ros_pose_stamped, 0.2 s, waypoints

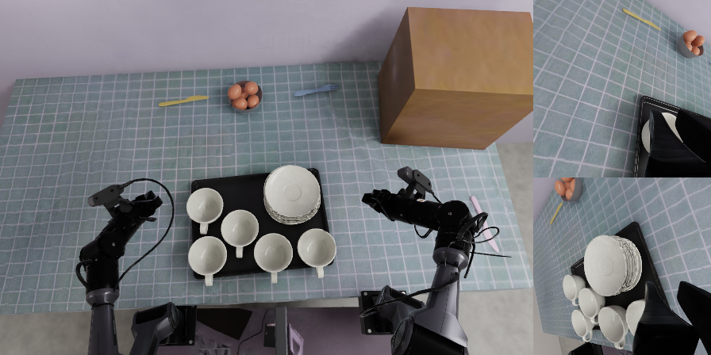R 247 -253 198, 46 48 -75, -27 -73 -63, 26. L 289 309 195, 73 -13 -67, 21 -89 40, 19. Camera -7 5 1033, 37 0 -93, -5 -100 -2
right_pose: {position: {x: 0.2466, y: -0.2531, z: 0.1984}, orientation: {x: -0.912, y: 0.207, z: -0.184, w: 0.303}}
right_gripper: {position: 0.0255}
left_pose: {position: {x: 0.2890, y: 0.3089, z: 0.1946}, orientation: {x: 0.896, y: 0.180, z: 0.378, w: 0.146}}
left_gripper: {position: 0.0194}

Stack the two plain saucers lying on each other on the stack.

finished: true
